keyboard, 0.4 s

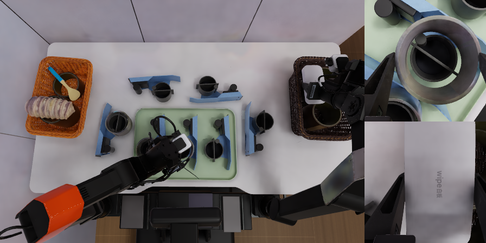R 421 694 262, 1 83 56, 100 -1 0, 60. L -14 737 59, 49 81 33, 55 1 -84, 82. Camera 847, -1 98 20, 100 1 0

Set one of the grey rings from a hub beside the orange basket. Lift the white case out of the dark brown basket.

R> a45 f5 w33 x41 L> a25 r23 w34 q7 x41
